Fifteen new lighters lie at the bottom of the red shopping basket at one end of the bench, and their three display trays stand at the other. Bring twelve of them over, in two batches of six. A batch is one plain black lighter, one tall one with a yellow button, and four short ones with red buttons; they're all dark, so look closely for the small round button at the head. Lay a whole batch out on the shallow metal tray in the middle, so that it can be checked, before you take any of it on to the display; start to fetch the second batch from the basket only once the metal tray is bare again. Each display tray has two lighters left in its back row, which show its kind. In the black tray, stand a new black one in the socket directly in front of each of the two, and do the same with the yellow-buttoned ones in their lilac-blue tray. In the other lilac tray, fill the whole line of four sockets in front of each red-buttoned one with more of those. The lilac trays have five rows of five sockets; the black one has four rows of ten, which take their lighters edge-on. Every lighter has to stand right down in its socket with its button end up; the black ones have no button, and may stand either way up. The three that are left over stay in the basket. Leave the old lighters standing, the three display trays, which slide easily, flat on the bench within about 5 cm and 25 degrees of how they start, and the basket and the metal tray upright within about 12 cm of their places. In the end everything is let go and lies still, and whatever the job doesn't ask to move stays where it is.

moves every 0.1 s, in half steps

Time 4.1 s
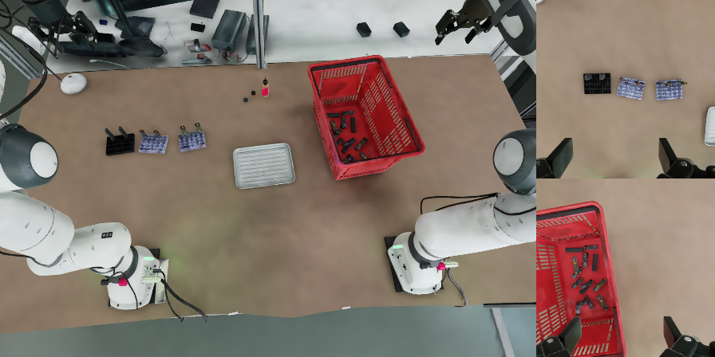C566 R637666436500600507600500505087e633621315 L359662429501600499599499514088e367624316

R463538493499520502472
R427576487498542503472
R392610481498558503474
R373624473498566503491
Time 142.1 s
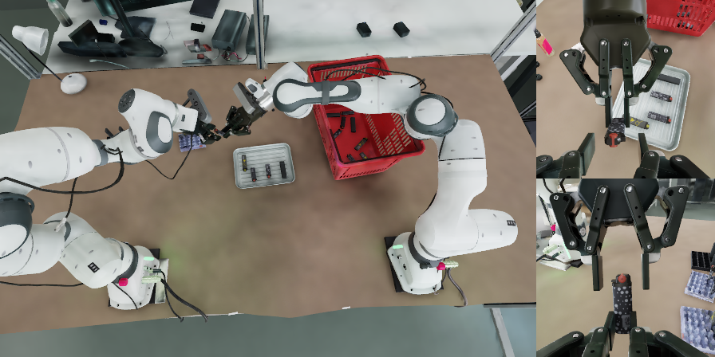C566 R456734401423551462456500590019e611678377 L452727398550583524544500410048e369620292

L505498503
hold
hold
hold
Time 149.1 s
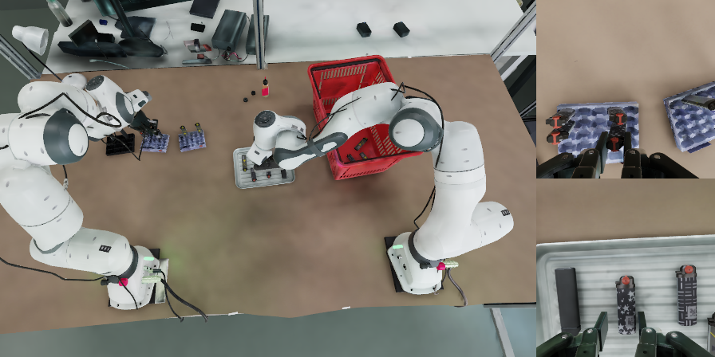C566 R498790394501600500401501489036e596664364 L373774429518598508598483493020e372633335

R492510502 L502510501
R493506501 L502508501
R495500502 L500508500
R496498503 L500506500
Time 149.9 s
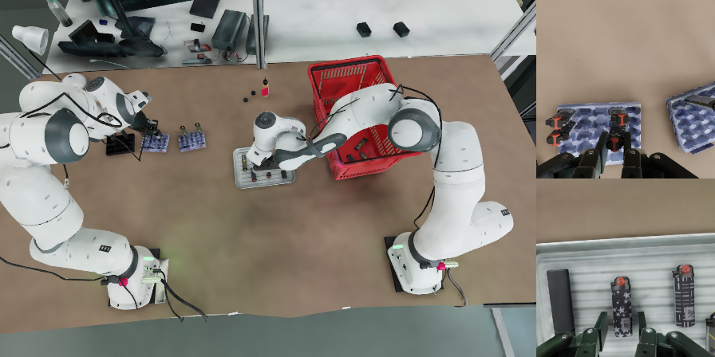C566 R497791394500600500401500490036e596665364 L372775429518598508598483493020e372633335

L494504503
L494504503
L494504503
L496506503
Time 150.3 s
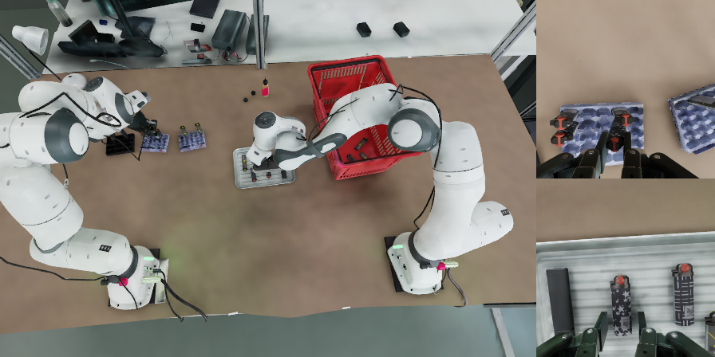C566 R496791394500600500401500490036e596665364 L371775429518598508598483493020e372634336

L499506502
L499508502
L502510501
L502512501
L502512501
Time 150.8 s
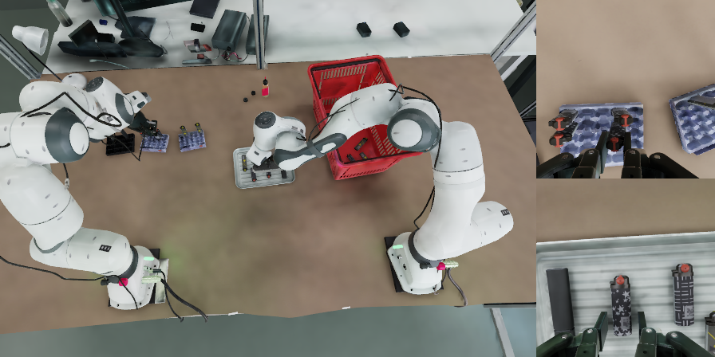C566 R496791394500600500401500490036e596665364 L371776429518598508598483493020e372634336

L501508503
L501506503
L501504503
hold
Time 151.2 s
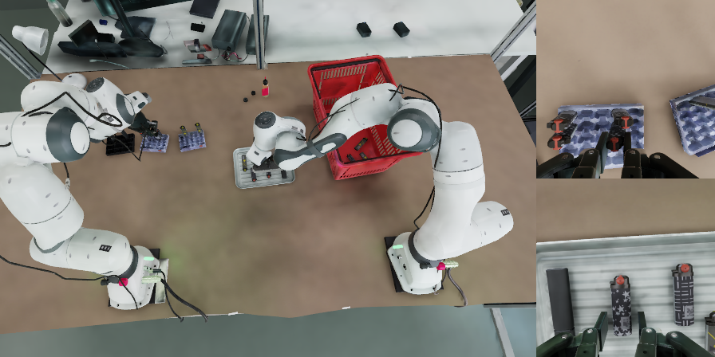C566 R496791394500600500401500490036e596665364 L372777429518598508598483493020e372634337

hold
hold
hold
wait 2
R503500499498498499464 L500500500501500503490
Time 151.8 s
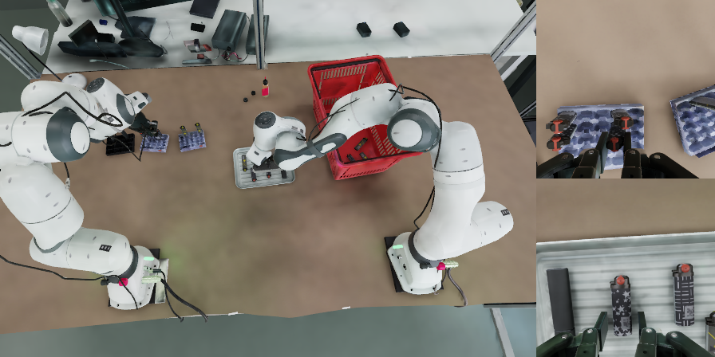C566 R496791394500600500401500490036e596665364 L372777430518598508598483492020e372634337

R501500498500498500464 L498502499501500507490
R500500500500498500466 L502504497500500512490
R500500500500498500480 L504506493497500517490
R483452502497504505480 L506508490496500520490
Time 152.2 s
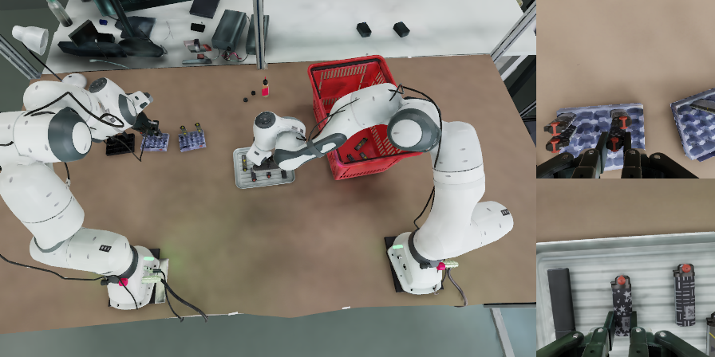C566 R496791394500600500401500490019e596665364 L372778430515598509599485492020e373635337

R467406507494512510480 L502508488495498525490
R440372510485530524490 L501508487496498523490
R426352509477548533490 L498506487496498523490
R422352514468560537490 L494506485497498519490
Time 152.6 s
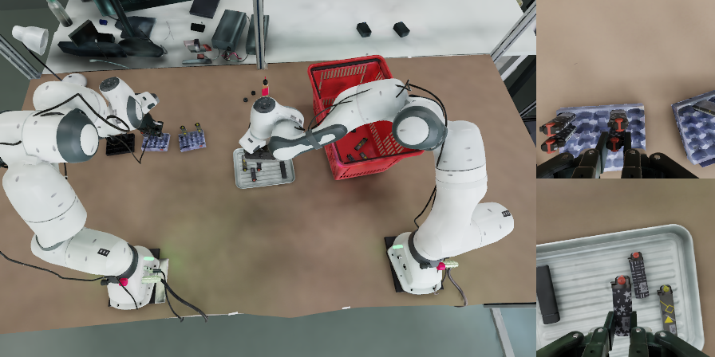C566 R487778396490599496400490500019e597663364 L374779430508599508599493492020e376635338

R418358512464564540490 L493504484497498517490
R414368512459564541490 L492504486498498512490
R412376511454564541490 L489502487499498511490
R414388507450562541490 L489500487499500511514
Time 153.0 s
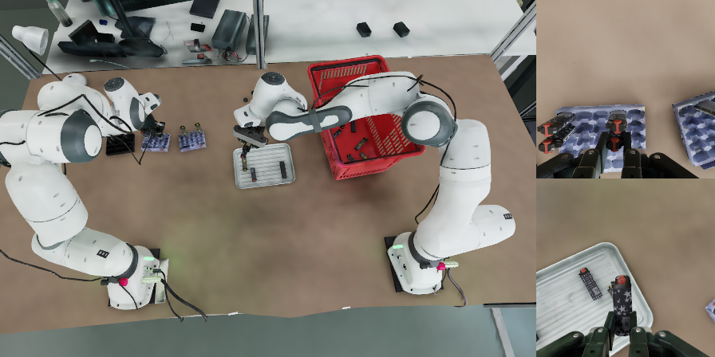C566 R474756399466593484411474538019e602662366 L374779430505600507600496492020e378636338

R414398507445560541490 L489498487497500510512
R421412507439558540490 L489498487498498508512
R425420507435556539490 L493498487499498506505
R436430508431554537490 L495482488
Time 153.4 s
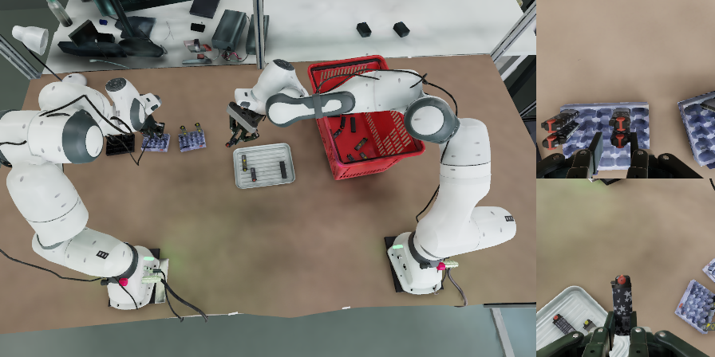C566 R463744400446580473430475567019e605665369 L373780429501600507600499492032e379635337

R442436509429552538490 L498466492
R452444508426548534490 L500430496
R460450505423546533490 L503398495
R472462505443532525490 L537370475503510495515
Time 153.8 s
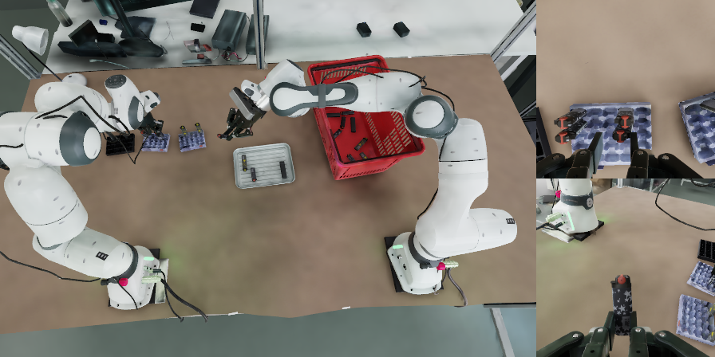C566 R458738401429560464450493586019e609673374 L373774430499600508600502492032e378633334

R480470503463522518490 L573354456506520490515
R486474501480514512490 L609360435513536484514
R488472498488510509490 L632372415517546482500
R490472497492508507490 L639384406520556481500
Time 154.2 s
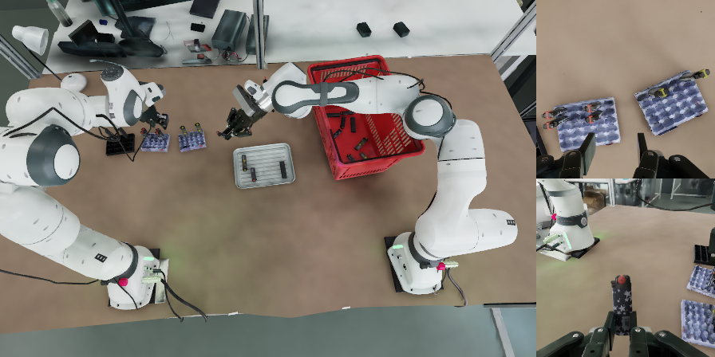C566 R456737402425554462454499589019e610677376 L388756425506599514597498476047e375625319

R492474498492506507490 L637390405522560480500
R497482498494504503490 L636392411525560480500
R501492498 L639392415527560476500
R504498497 L640390417527558476500
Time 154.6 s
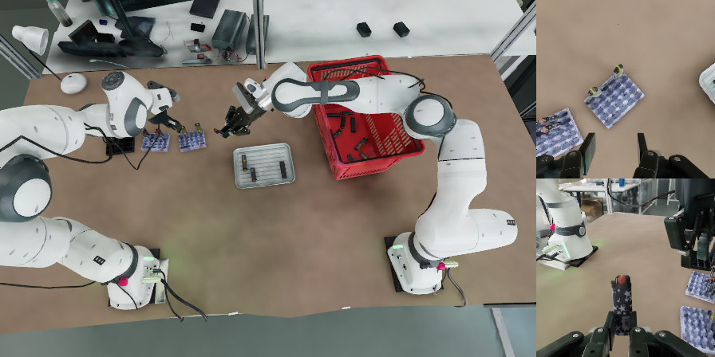C566 R455734402423551462456501590019e610677376 L409742414519596521585495448047e370621302

R504502497 L640390417527558476500
R505502496 L636390420527558476500
R503502495 L635392422527560476500
R502500497 L627398428527560476500
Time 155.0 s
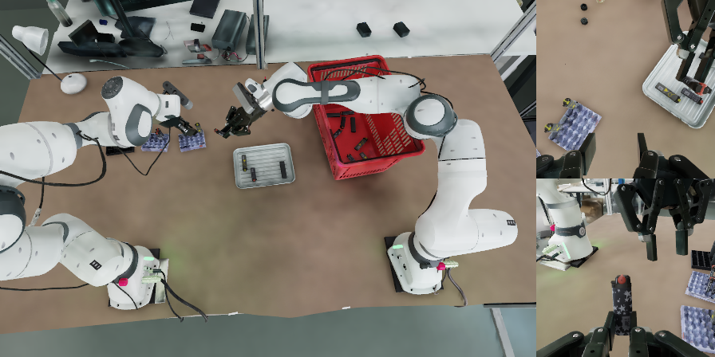C566 R455735401423551462456501590019e611677376 L427730405532592524569495428047e365620291

L619406433527560476500
L604442452522548480500
L592476471516536484500
L569510490511522488500
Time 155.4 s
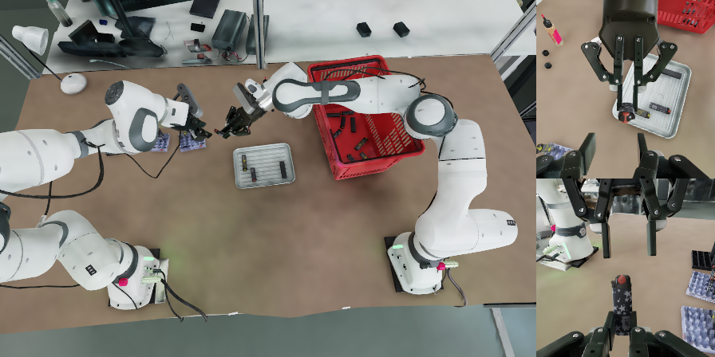C566 R455735401423551462456501590019e611677376 L445722397547585523547499412047e361620288

L554530505507512492500
L539536517505506496500
L530536521
L522520522
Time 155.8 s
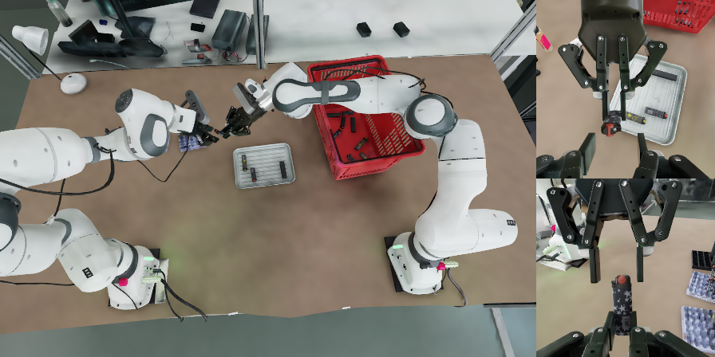C566 R455735401423551462456501590019e611677376 L450728396548585523544499410047e364620292

L518504521
L516490520
L515486518503502495500
L515486515503502495500
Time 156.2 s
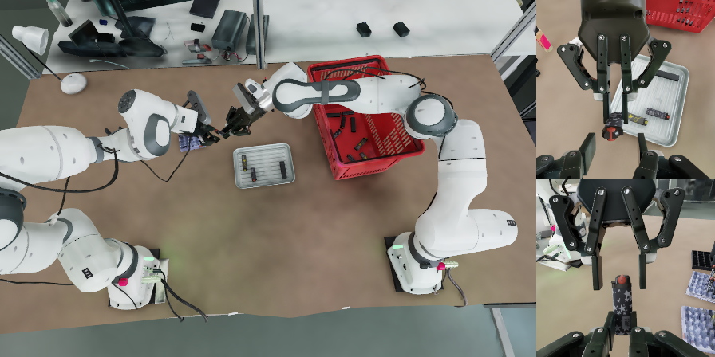C566 R455735401423551462456501590019e611677376 L451729397548584523544500410047e365620294

L512490511
L510496508
L507500504
L504502500
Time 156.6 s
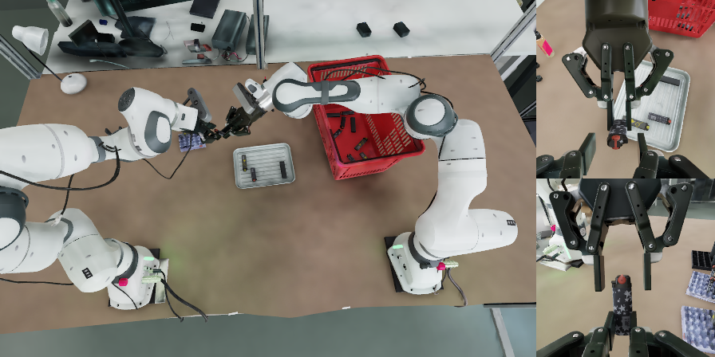C566 R455735401423551462456501590019e611677376 L452727399550583524543500410047e366620294

L504502497
hold
hold
hold
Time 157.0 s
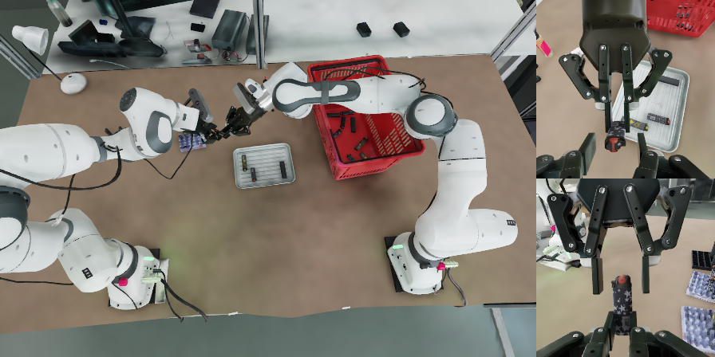C566 R455735401423551462456501590019e611677376 L453728399550583524543500410047e367620295

L497498498
L497498498
L497498498
L497498498
L496498500
L498498499500500500460
R501500498 L499498497500500500460
L499498497500500500460
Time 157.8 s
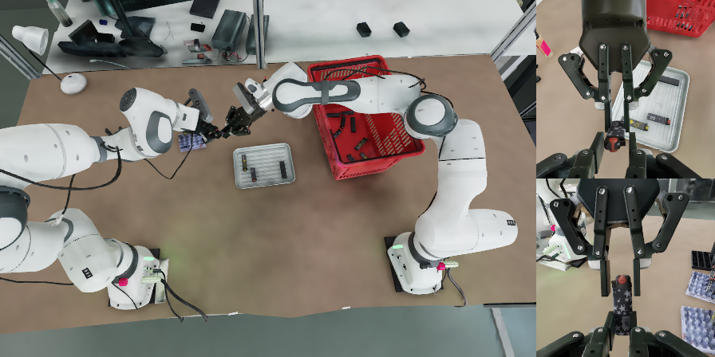C566 R455734401423551462456501590019e611677376 L452728399550583524543500410024e367620295

L499498497500500500471
L499498497500500500481
L499498497500500500481
R501500498500500500516 L499498497500500500481
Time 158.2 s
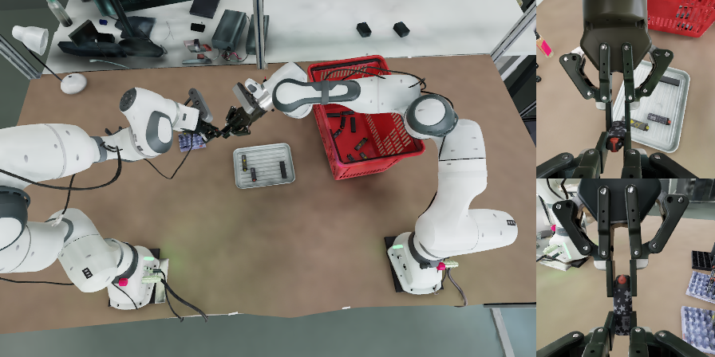C566 R455734401423551462456501590019e611677376 L452728399550583524543500410020e367620295

R501500498500500500516
R517490507500500500516 L450512509494484506490
R532480516500500500507 L398526519489468512490
R538516514520490493494 L353540526485456519490
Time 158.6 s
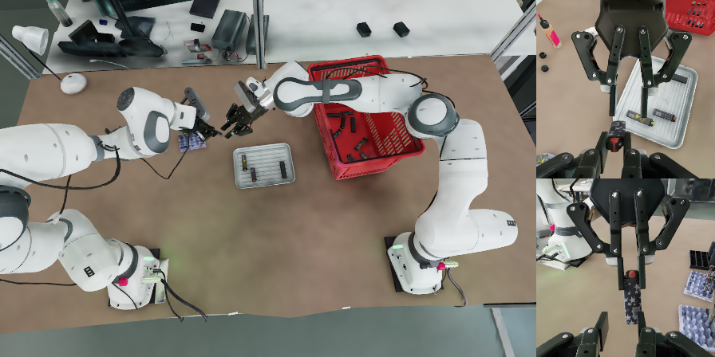C566 R456734402423551462457500590035e612676376 L448729400547585525548499412020e367620294

R537554507541478484494 L331544525484452521490
R532590500557464475494 L329542520483450523490
R525610496567458471500 L333540517486450522490
R519612499569452467500 L336538515486450522490
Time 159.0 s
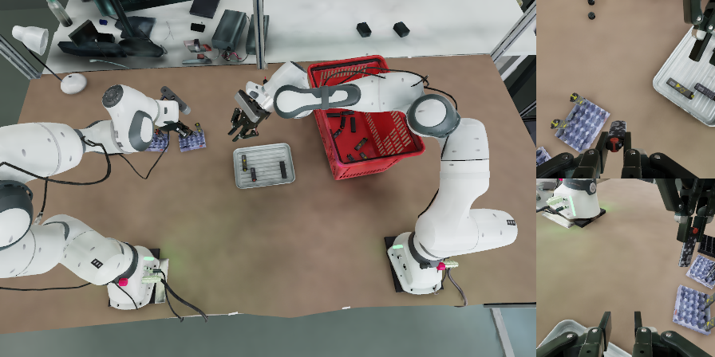C566 R463745403434568467443482580028e610673374 L420737407528592528572499430020e367620293

R516610504567448466500 L338538516486450522490
R517604511563446464500 L338540516483448523490
R515598515560444462500 L338542520482448524490
R514592517556440460500 L340548525482448524490
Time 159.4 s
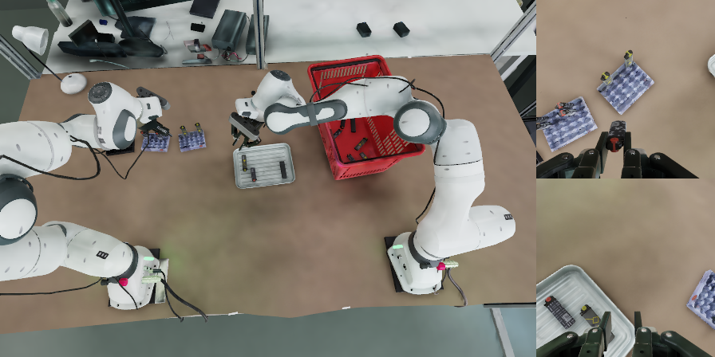C566 R466761403455586477421473554028e600672370 L395742409511596526588502452020e368620293

R513588518553438458500 L340552533482448524490
R511582517547436457500 L344554542482448524490
R508578518543436455500 L347556545481450526490
R505574516538434452500 L367566550481452526490
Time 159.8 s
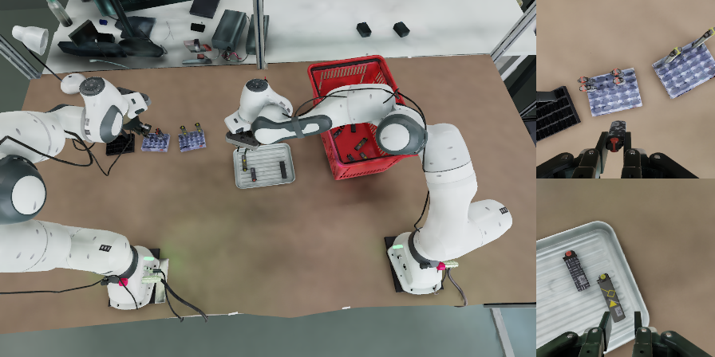C566 R470772404480597489404483520028e588674364 L371748412495598518597509477020e369621301

R500576516533434452500 L383574554482454524490
R494580515524446461500 L418584557488468518490
R492586514516460470500 L441592561492482514490
R494582515508478482500 L463588555495492509490
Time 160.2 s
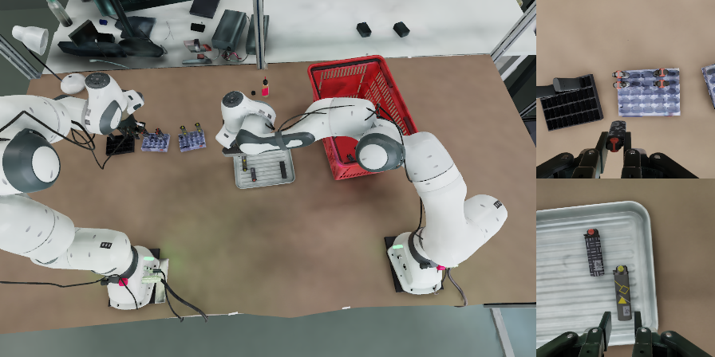C566 R470779403500600499400500493028e577682357 L359758418487599510599514492020e369624315

R499576518504488489500 L475580553498498508490
R502556517502494492500 L485562544501500507490
R503538515503496495500 L486548538502500508490
R501526510503496495500 L488530530503500506490
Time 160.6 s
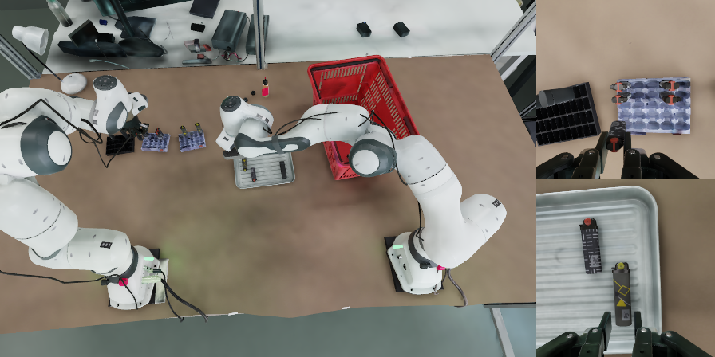C566 R470784405501600499400501491028e574687357 L359767423486599508599515493020e369628325

R500522504503496495500 L488516521503500506490
R501522503503496495500 L489510517503500506490
R501522503503496495500 L488506514503500506490
R499520502 L489506512503500506490
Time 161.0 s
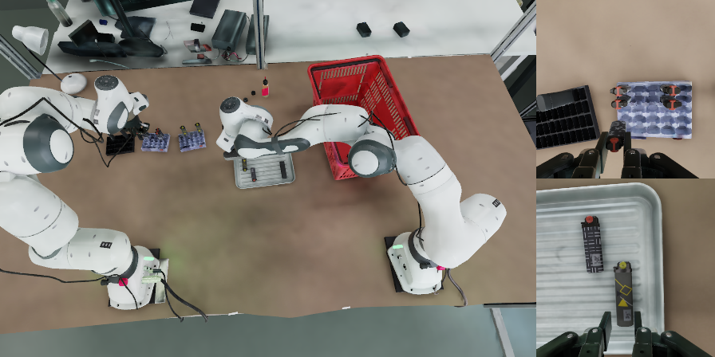C566 R470786405503600500401503489028e574688356 L358768424486599509599515493020e369628327

R496514503 L487508511503500506490
R495506504 L490508510
R497500505 L495508509
R498496503 L499506506
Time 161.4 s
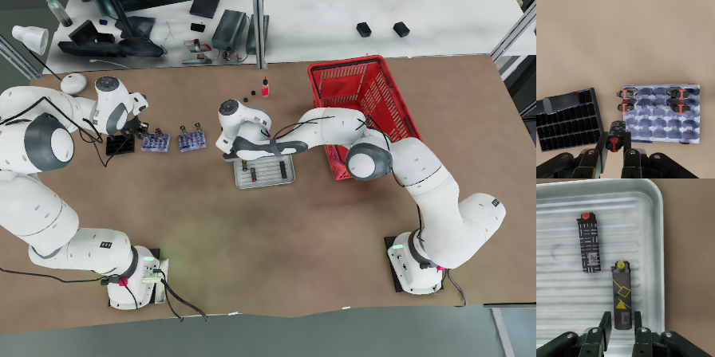C566 R470788406504600501401504489028e573691356 L357769425484598510598517493020e369629328

R500494500 L503504504
R500496496
R500498496
R502498497
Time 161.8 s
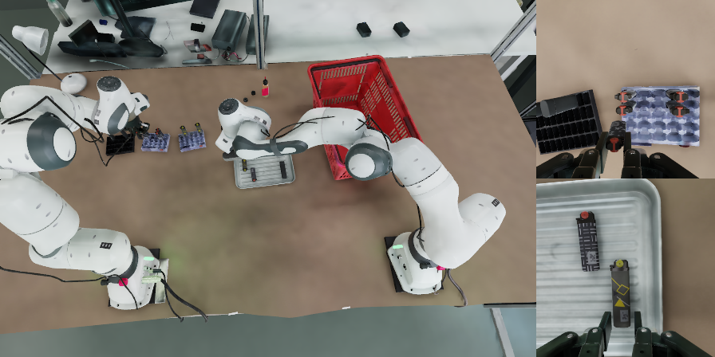C566 R469787406503600501401503489028e573691356 L357769425483598510598517493020e369629328

R504500497
hold
R504500497
R504500497
R504500497
R504500497
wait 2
R502496501
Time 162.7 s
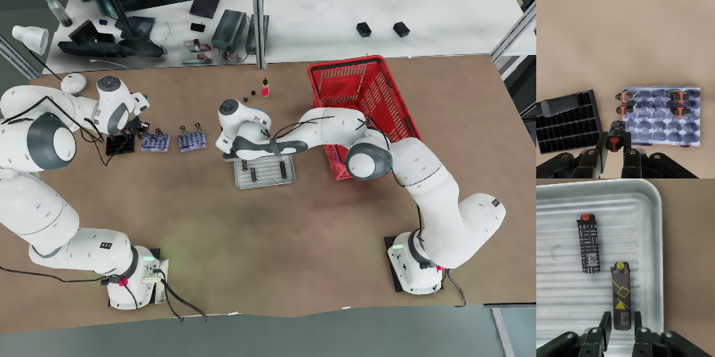C566 R470788405504600500401504489028e573691356 L357769425483598510598518493020e369629328

R502496501
R501496503
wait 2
R501502503 L505496498
R503508504 L511496501501496498490
R503512504 L511502504
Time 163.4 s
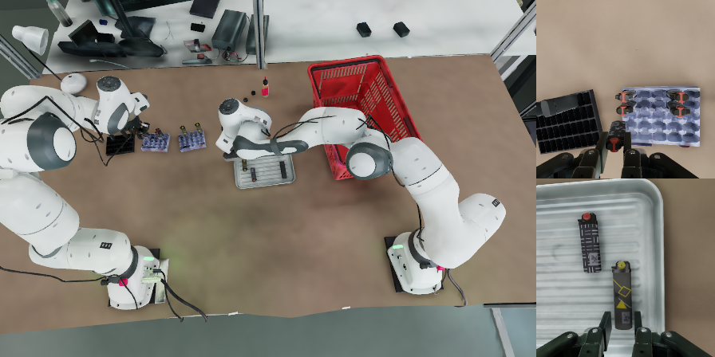C566 R470788406504600500401504489028e573691356 L357769425483598510598517494020e369629328

R500516504 L511508509
R500516504 L509514509
R497518505 L508520511
R495518504 L508526511
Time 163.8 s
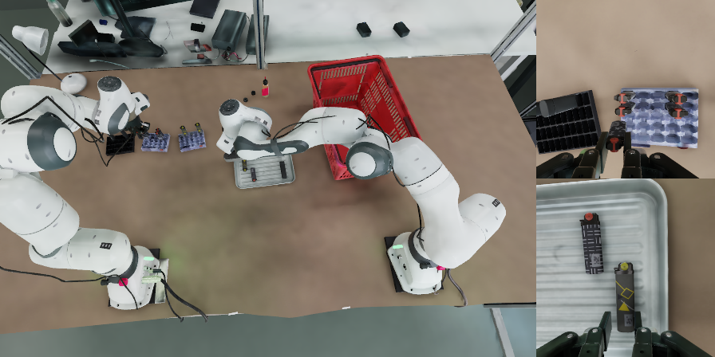C566 R471788405504600500401504489028e573691356 L358769425483598510598517495020e369629329

R494520506 L508530511
R494518506 L506532510
R493518508 L505530512
R493516508 L503528511
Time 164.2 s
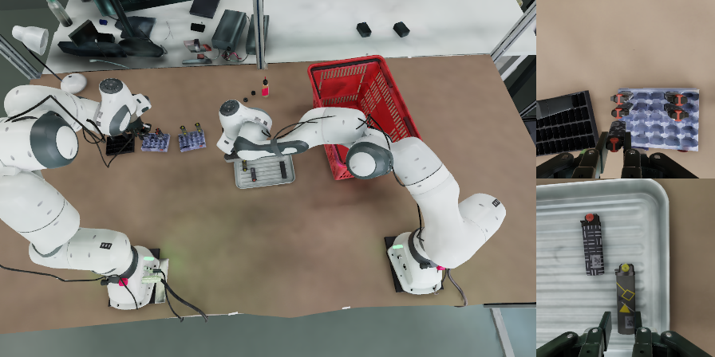C566 R471789405505600500401505488028e573691356 L358772425484598510598517495020e369630330

R492516510 L503524511
R491516509 L503522511
R492516507 L501520510
R492514507 L501520510
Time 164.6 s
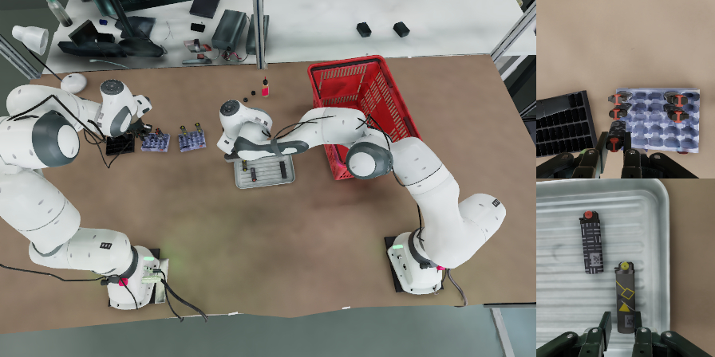C566 R471790406504600500401504488028e573691356 L358773425484598510598517495020e369631331

R494512503 L501518510
R494506503 L503518511
R494502503 L503516511
R495500502 L506516510
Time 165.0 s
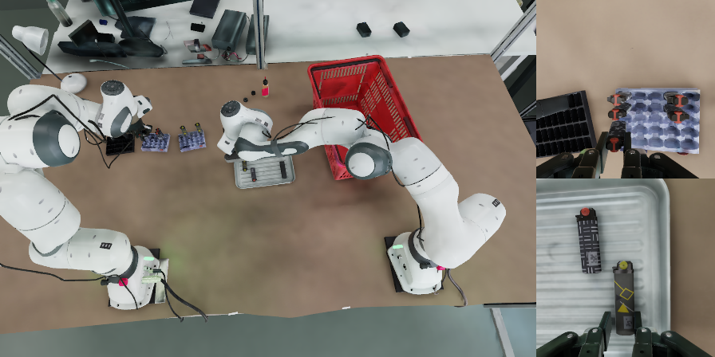C566 R471791406504600500401504489028e573692356 L358774425484598510598517495020e369631332

R495500502 L506516510
L508516511
L509516509
L510514510
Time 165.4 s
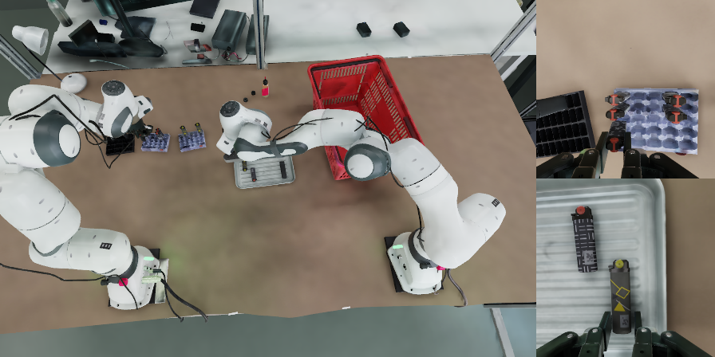C566 R470791406503600501401503489028e573693356 L359774425484598510598517495020e370631332

L510514510
R504500497 L509516512
R504500497 L508516511
R504500497 L506518510
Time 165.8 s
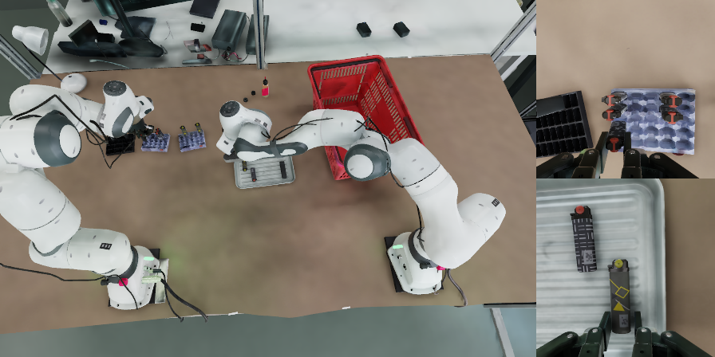C566 R470791406503600501401503489028e572693356 L360774425484598510598517495020e370631332

R504500497 L503518511
R504500497 L503520511
R504500497 L500520512
R504500497 L500520512
